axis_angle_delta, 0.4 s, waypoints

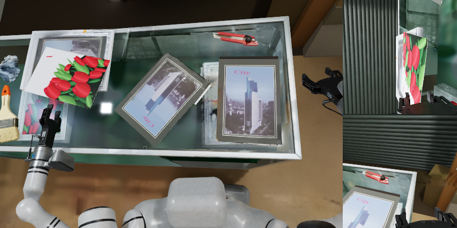R 428 -321 112, 78 22 -59, 28 -96 0, 62. L 330 530 61, 97 9 -24, -24 -2 -97, 43. Camera 125 -18 849, 24 16 -96, 4 -99 -15

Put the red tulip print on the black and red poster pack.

left position: 4.1 0.3 -2.1; rotation: 0.08 -1.00 -0.03 1.0; gripper: 4.4
